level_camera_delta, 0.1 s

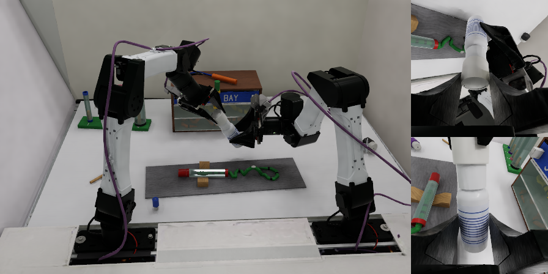R 88 723 1114, -100 4 4, 3 -24 97, 42. L 34 644 1097, 52 83 20, 60 -52 60, 39. Camera 822, 0 55 84, 100 0 0

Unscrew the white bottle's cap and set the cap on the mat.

R500500500500500500458 L491485496500500501461
